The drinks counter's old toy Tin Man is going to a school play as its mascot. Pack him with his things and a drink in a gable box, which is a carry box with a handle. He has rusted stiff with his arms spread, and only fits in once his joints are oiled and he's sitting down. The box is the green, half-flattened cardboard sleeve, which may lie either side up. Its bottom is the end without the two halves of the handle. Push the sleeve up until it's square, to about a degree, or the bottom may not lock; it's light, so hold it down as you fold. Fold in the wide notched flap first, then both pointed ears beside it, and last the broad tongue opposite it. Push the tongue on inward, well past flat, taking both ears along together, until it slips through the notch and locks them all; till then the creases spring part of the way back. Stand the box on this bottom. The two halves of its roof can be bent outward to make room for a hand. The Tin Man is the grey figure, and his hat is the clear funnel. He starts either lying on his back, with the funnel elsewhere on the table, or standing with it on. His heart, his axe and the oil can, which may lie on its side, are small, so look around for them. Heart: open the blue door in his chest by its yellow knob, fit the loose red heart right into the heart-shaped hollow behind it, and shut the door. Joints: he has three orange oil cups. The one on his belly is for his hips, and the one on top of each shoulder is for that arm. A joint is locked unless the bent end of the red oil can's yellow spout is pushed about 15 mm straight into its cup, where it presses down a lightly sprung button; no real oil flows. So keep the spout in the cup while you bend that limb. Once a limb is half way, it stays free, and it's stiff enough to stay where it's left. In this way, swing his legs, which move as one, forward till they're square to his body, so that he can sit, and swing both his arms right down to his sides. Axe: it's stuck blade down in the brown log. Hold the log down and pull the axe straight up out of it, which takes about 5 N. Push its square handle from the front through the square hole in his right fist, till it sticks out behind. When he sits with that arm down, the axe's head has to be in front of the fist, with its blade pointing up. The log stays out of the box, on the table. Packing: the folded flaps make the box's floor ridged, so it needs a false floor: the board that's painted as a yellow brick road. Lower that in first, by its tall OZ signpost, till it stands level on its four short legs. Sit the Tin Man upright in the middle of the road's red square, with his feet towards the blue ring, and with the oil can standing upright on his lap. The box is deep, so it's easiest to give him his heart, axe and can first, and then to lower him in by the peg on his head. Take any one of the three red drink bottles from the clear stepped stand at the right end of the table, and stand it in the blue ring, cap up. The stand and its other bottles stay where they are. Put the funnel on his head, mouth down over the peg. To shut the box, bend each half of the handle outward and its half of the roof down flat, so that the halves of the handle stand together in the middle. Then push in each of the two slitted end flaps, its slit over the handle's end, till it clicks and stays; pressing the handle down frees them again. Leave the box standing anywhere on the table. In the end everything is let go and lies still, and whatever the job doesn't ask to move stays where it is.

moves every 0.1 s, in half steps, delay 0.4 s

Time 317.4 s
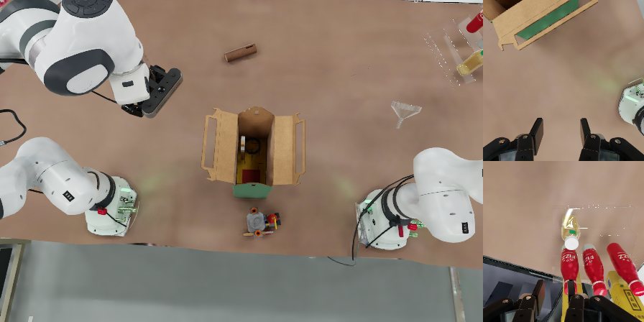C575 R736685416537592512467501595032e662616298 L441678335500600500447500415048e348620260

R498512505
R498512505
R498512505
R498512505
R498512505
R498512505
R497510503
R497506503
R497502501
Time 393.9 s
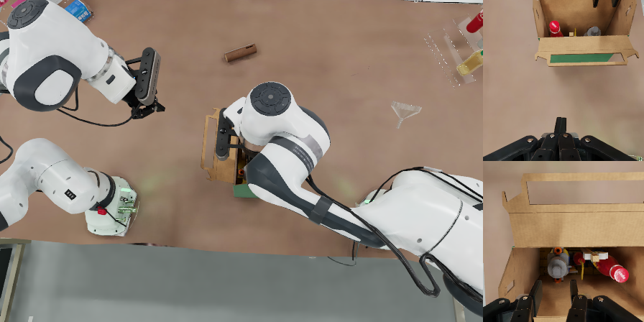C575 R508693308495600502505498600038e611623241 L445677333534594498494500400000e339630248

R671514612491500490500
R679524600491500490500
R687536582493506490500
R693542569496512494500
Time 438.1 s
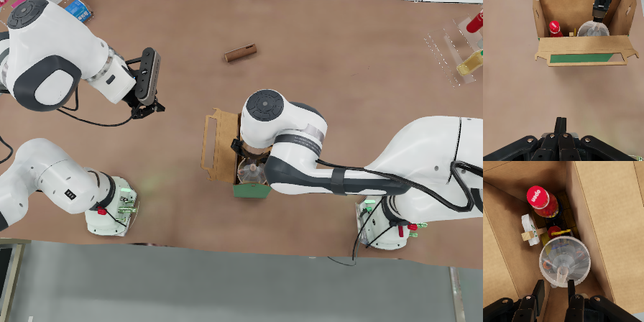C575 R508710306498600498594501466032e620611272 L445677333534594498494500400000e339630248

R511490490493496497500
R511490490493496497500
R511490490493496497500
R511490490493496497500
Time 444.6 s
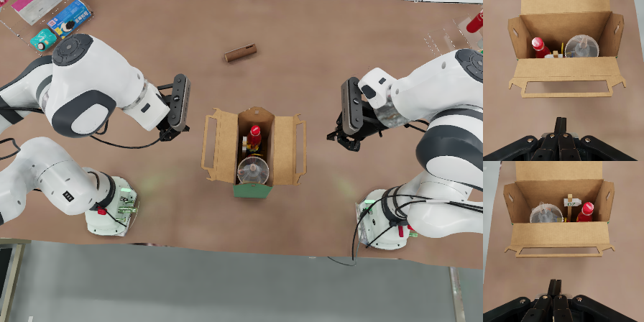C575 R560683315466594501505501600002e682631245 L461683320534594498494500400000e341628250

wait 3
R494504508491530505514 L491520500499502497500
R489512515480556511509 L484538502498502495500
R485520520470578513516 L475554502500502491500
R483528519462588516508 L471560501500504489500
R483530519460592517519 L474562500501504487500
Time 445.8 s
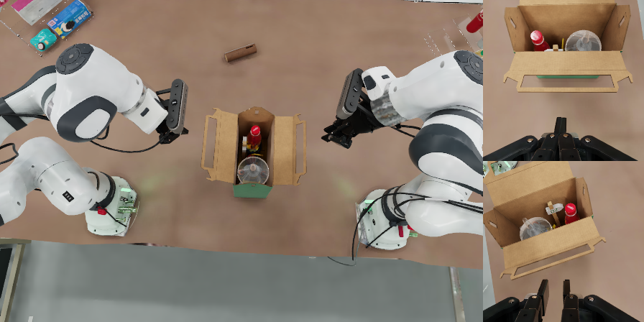C575 R557684318460592502544517588023e678631240 L459692321537593498496499400000e339630249

R484532517451590518500 L503564499500506496500
R485534515448590519500 L519556497502506496500
R485534513448590519500 L535548496501506498500e532462527
R480548511459568515500 L553534495502506501500e550450535
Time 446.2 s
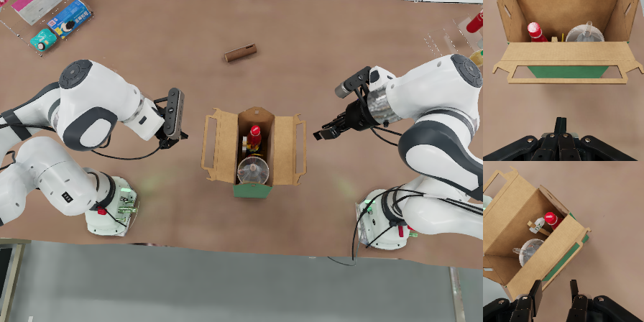C575 R554688321453588503575538554039e672631235 L457702321541591498496499400000e336632248

R476560509472546510500 L565524496501506503500
R476558505484526506500e468482503 L554514497499508502500
R477550503489516504500e468480508 L541506496497508501500
R479540504493510501500 L528500497497506501500
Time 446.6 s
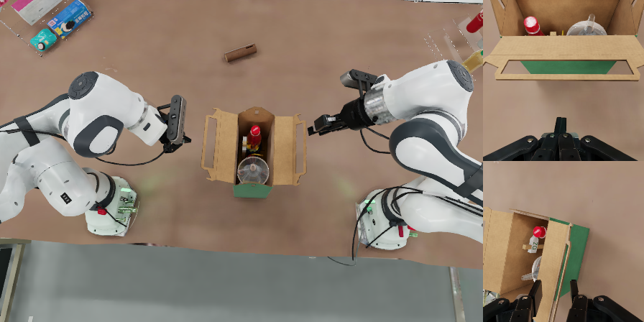C575 R552693323447585503585552509039e667631232 L460709320543590499497500400000e337630251

R482534505495508502500 L519498497499506502500
R482532505495506502500 L514496497500506500500
R482532505497506503500 L512494497500506500500
R488526503 L512496499500506500500e516494498
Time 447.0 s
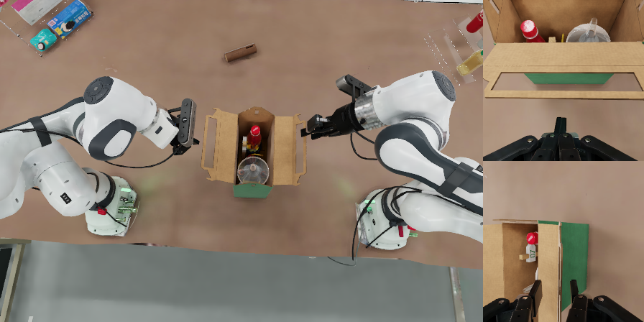C575 R548700323446584503584554499039e663628232 L465712320542591499497500400000e341626254

R493518501 L512496499500506500500e516494498
R496512498 L512496499500506500500
R499506497 L510494502
R499504497 L507494503
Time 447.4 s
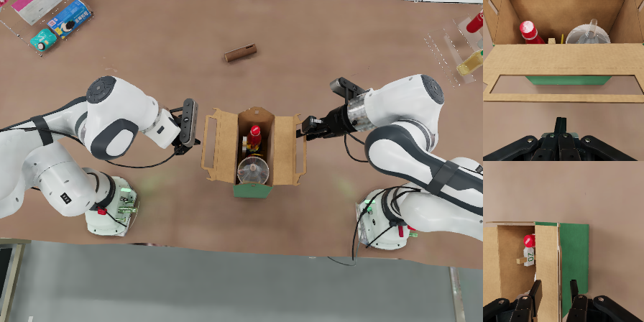C575 R546704324447585504584553496039e661626234 L465712320542591498496500400000e342625254

R499504497 L507494503
R499504497 L507494503
R499504497 L507494503
R499504497 L507494503
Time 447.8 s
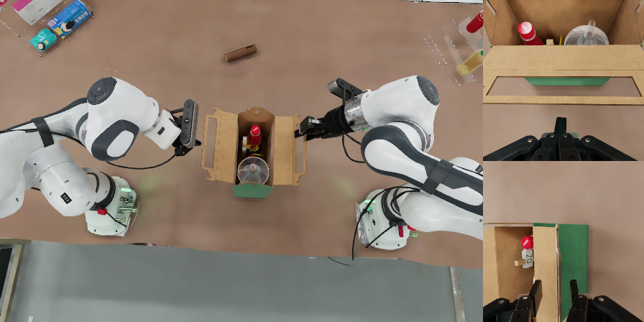C575 R545704324447585504585553496039e660625235 L466712320542591498496500400000e343625254

R501506498 L505496502
R501504498 L504500500
hold
hold
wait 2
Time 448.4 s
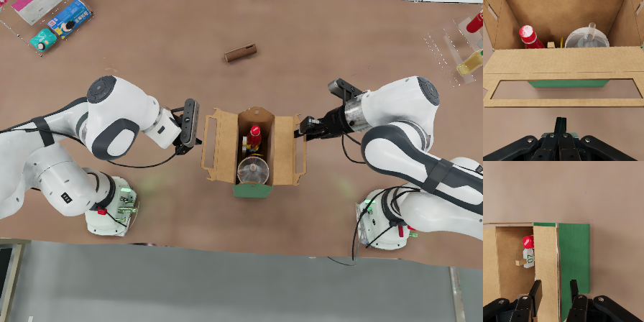C575 R545705324446584503584554495039e660625235 L467711320543590499494501400000e343625254

hold
hold
hold
hold
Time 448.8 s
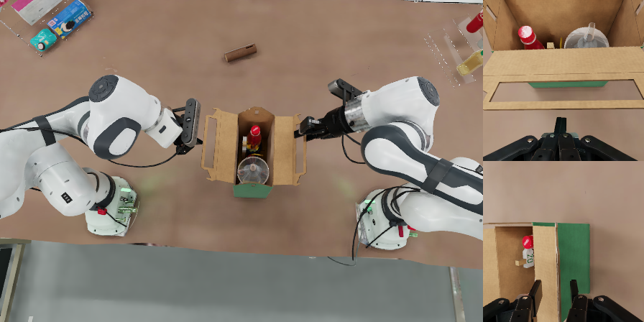C575 R545705324446584503584555495039e660625235 L467711320542591498494500400000e344624254

hold
R504502500
R507502499
R504502500500500500461 L508494501
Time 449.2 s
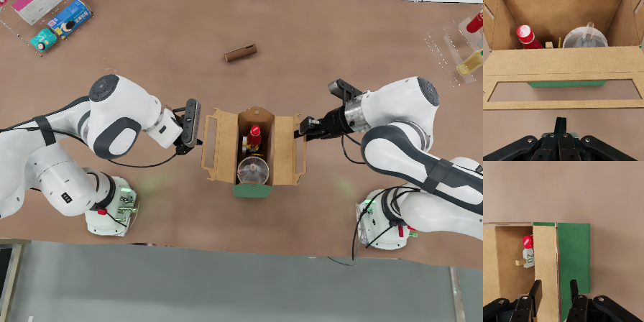C575 R545705324445584503584555495039e660625235 L467711320542591497494500400000e344624254

R504500500500500500461 L518490499
R496486500500500500465 L524478500
R487474501500500500476 L527470499
R482466501500500500486 L524468500
R480460500498500499495 L522470501
R478460499e477498492 L517474501
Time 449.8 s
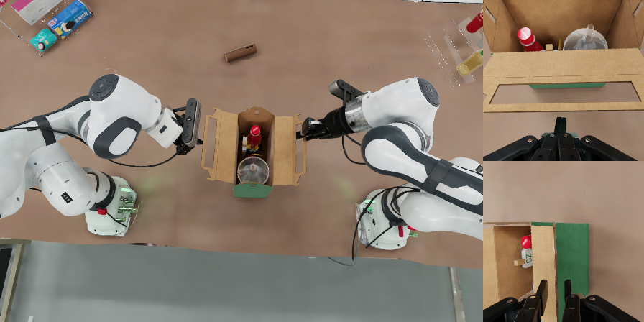C575 R545705324446584503584555495015e660625235 L468710320543590498493501400000e345624254

R478460499e475496493 L517476501
R476462500496502494496 L516476503
R474464500495502491496 L516476503500496504500e519494497
R470470500495502487496 L518476504502496505500e520494498
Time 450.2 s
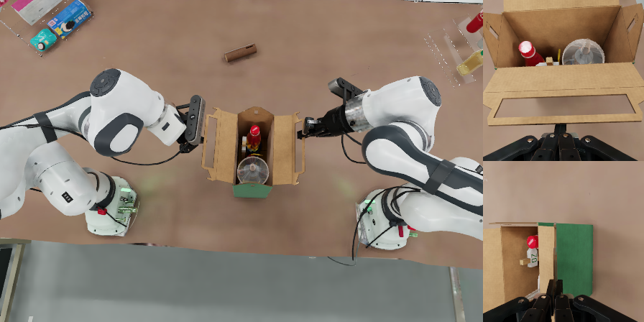C575 R543702324444583504583556497004e660625235 L472705319544590496492500400000e346623254

R470474500493502482496 L517474505502496505500
R467476501491502476496 L520476504500496504500
R462476501490502472496 L523476503500496504500
R458478501490502463496 L524480504500496504500
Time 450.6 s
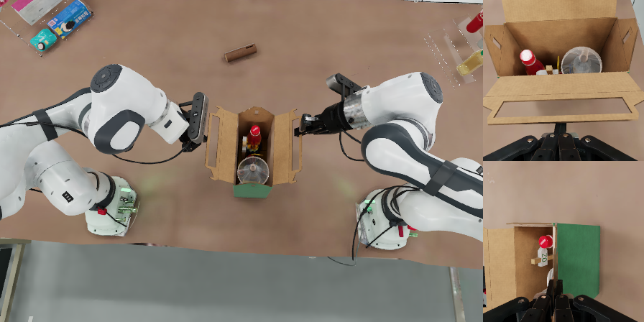C575 R540697324444583505583556497004e657625234 L474701319544590496492500400000e348623254

R455480502490502458496 L524480504502496505500
R451482503490502454496 L524484506502496505500
R450486504489502450496 L524486506502496505500
R447490505489502445496 L524486506502494505500
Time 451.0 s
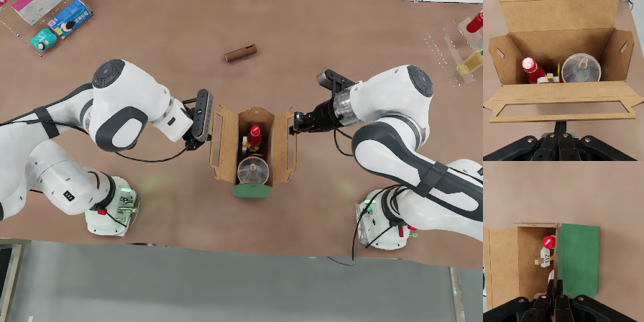C575 R535694324453588505588547497004e651622237 L478696318544590496492499400000e350622254

R447492505488502442496 L524488506502494505500
R446498505487504440496 L516492507502496505500
R446500505486506437496 L508496508502496505500
R450504504485506439496 L487510510502496501500
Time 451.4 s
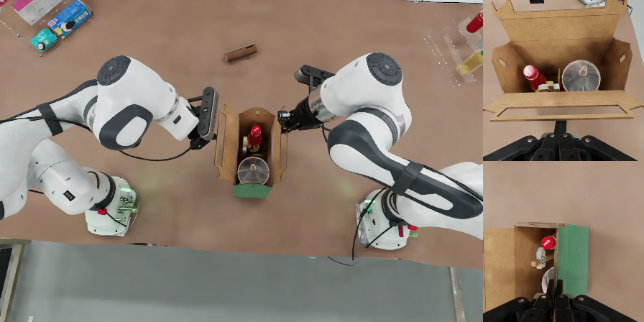C575 R529692325473596505596527497004e639617244 L482694318544590496492500400000e353620255

R455506504484506441496 L467522510502496496500
R461508505484508447496 L452530510501496492500
R465508506484510452496 L441534509501496487500
R475506507484510467496 L454546506502496481500
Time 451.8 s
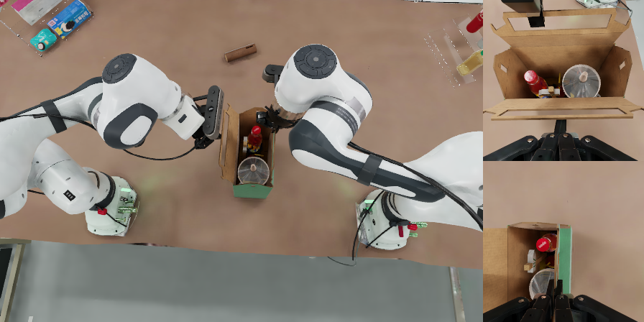C575 R521693325501600506600499497004e625613262 L484693318544590496492499400000e354620256

R482504507485510478496 L467556501503498477500
R490498502488510488496 L478546499504498482500
R501488503493510490496 L485532500505498489500
R507484503497508492518 L490512502505498493500
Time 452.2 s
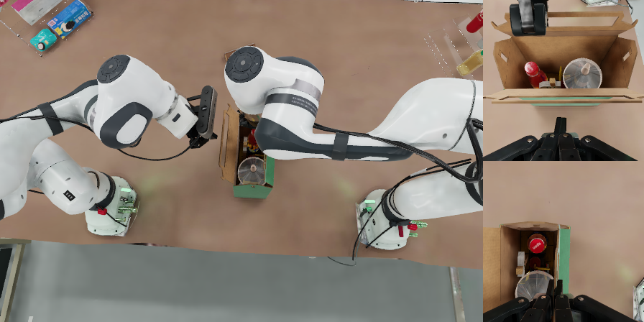C575 R517694325524597504597476497004e616613287 L478697320546589495493498400000e351621255

R507484503501508494518 L494502504504498495500
R509484504501508494516 L495500502502498495500
R513484510501508492506 L495500502
R516486518501510492500 L495502502
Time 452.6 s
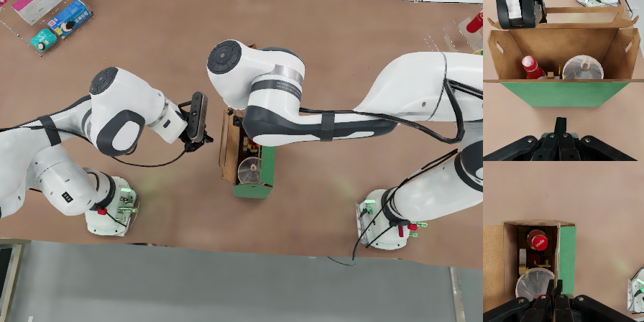C575 R514696325527596499596473498006e612616298 L476703319551586495493498400000e347622255

R517486521501510492500 L495502502
R518488523501510492500 L495502502
R518488523501510492500 L495502502
R518488523501510492500 L495502502
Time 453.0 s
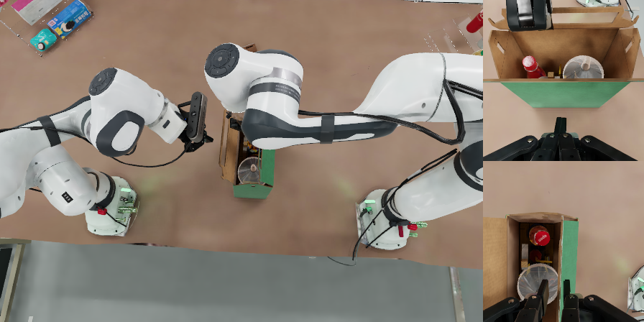C575 R513696323526596499596474499022e611616298 L476703319551586495493498400000e347622255

R516488522501510494500 L495502502
R516488522501510494500 L496502500
R519456521502510496500
R522424520502510501500
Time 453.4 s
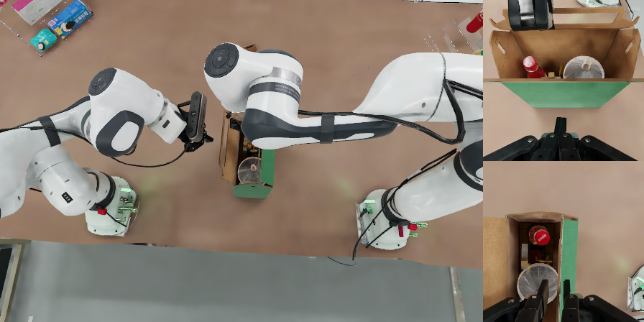C575 R513696323526596499596474499022e611616298 L476703319552585496494499400000e346623255

R542408509502508510500
R567404501503508519500
R595416493507506523500
R612436492515506526500
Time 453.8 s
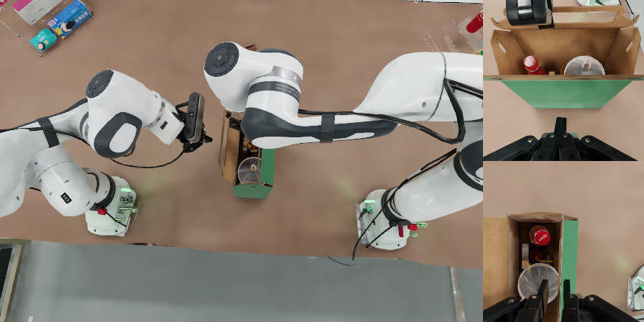C575 R513693323525597498597475498022e612615295 L476703319553585496494499400000e345623256

R626452492521508527500
R631458490522510529500 Le507502490
R603472499519508521500 Le507502490
R573484508516508514500
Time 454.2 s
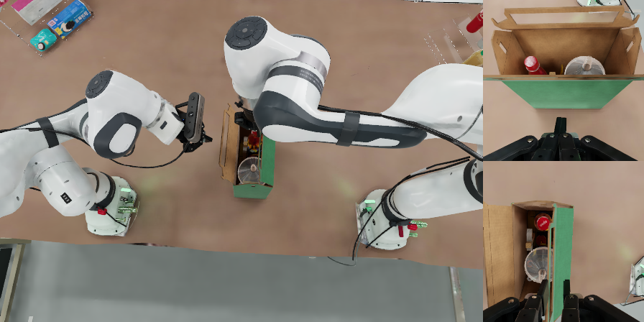C575 R517681317513599491599487499022e619613278 L476703319553585496494500400000e345623256

R546498516510506507500
R527504518503504503500
R518504519
R515500520
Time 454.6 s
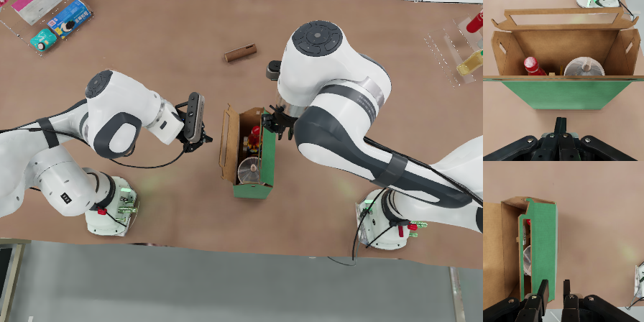C575 R530675313501600498600499496022e628614252 L476703319554584496494499400000e345623255

R514496517
R513496515
R511496514
R511496514
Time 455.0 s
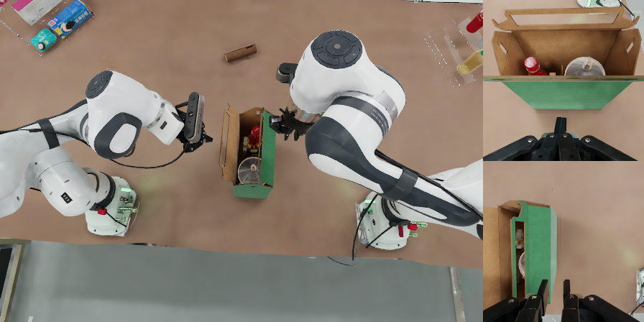C575 R532677314500600500600500496022e631616246 L476703320553585497494500400000e345623255

R511494514
R511494514
R511494514
R511494514
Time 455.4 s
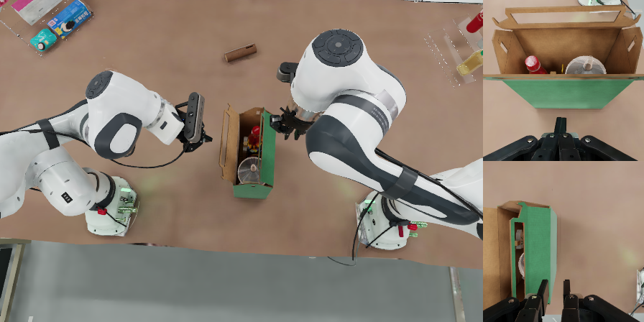C575 R532677314500600500600500496022e631616246 L476703320553585497494500400000e345623254

R511494514
R510496511
R508498508
R505500502
R504500500
R504500500
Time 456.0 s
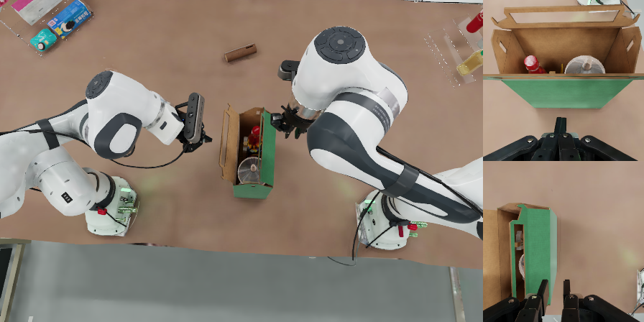C575 R533676316499600500600501495022e631616246 L475703319553585497494500400000e345623254

R504500500
R504500500
R504500500
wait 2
L520502498
L538502497500502496500
L556504496
L569508497501502494500
L575510498501502494500
L578512497501502492500
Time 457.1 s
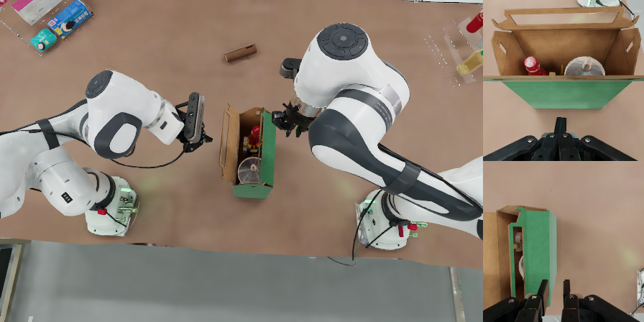C575 R533676316499600500600501495022e631616246 L477702319553584496494499400000e347623255

L571512496
L563514495
L556512496
L554510495
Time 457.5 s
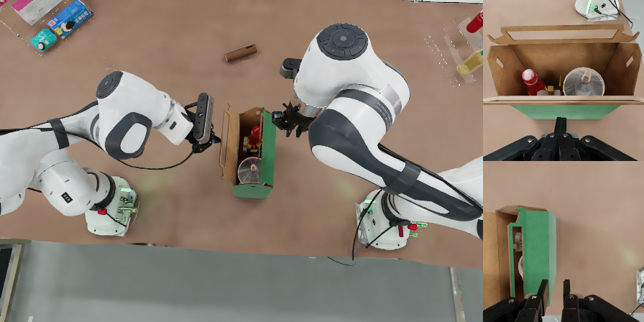C575 R534676316500600500600500495022e631616246 L485702319556583495493499400000e352619259

L554508497
L554508497
L554510497
L554510497
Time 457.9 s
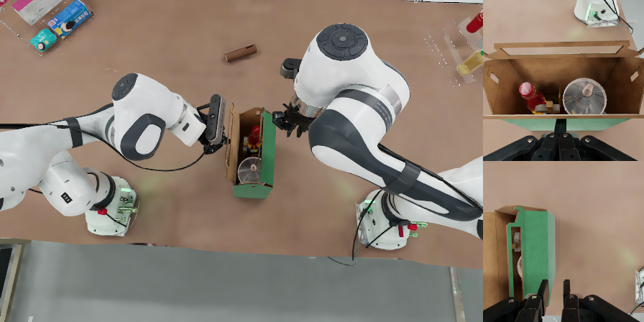C575 R534676316500600500600500495022e631616246 L492704318557582495492499400000e358615264

L542508499
L530506502
L520504504
L514502504
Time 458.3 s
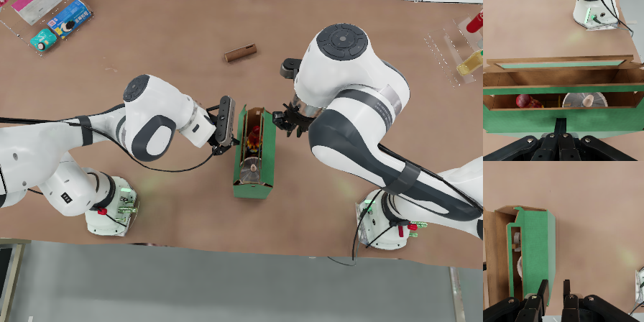C575 R534676316500600500600500495022e631616246 L498704317557582494491499400000e363613268

L512502503503494499500
L509502504503494499500
L482482505504494506500
L456460507504494511500
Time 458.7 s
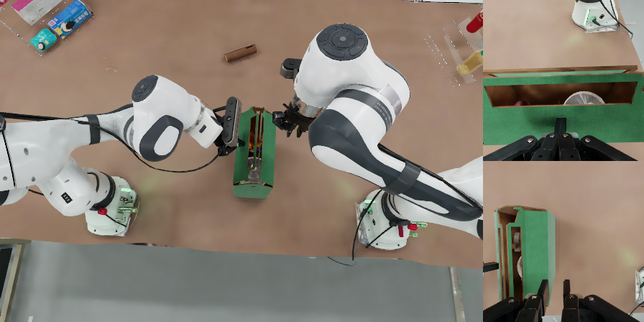C575 R534676316500600500600500495022e631616246 L501705317557582493490499400000e366612270

L429440508504496515500
L412426507506496516500
L408410521510514517500
L410398535514532517500
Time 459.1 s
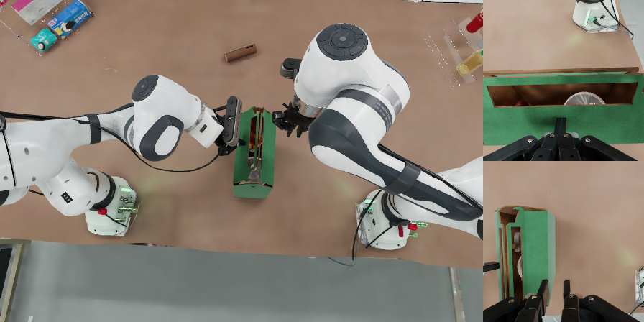C575 R534676316500600500600500495022e631616246 L500704317556583493491498400000e364613268

R500500500500500500514 L451420568518556519500
R500500500500500500514 L493446595517576521500
R500500500500500500524 L532480617515588522500
R500500500500500500515 L559504629510594522500
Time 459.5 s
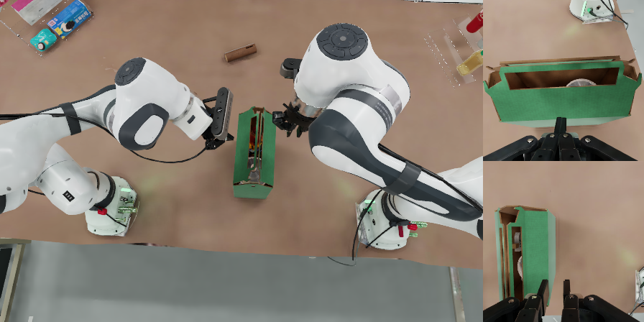C575 R534676316500600500600500495022e631616246 L488692319548587492484500401000e359615263

R500500500500500500528 L574518635505598519500
R500500500500500500519 L578520637501600518500
R476508500500502500537 L575522638498602514500
R453516503500502500528 L575520638497602512500
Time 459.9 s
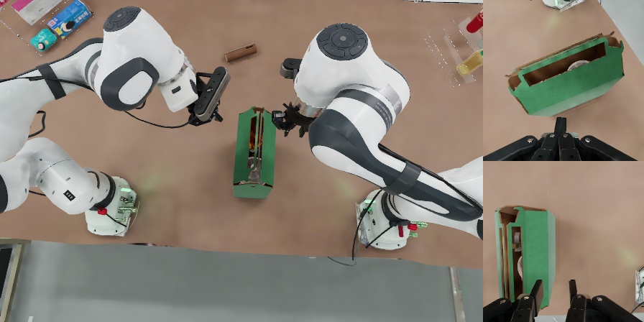C575 R534676316500600500600500495044e631616246 L486682332537592484447507416000e364613273

R430524504500502500527 L575536629492600508500
R414530508502504501518 L577552619489600504500
R404530515501504503508 L606554568489586504500
R401530516 L636548524490570502500
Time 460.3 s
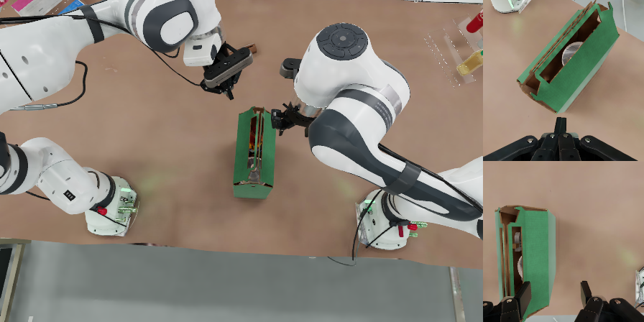C575 R533676315500600499600500495073e630615248 L494684350519593469412503453000e385612298

R399528517 L615530502497546503500
R398528514500506504500 L580516498501526503500
R421518511498504504500 L540506509505512504500
R442510507498504505500 L513498515507506503500
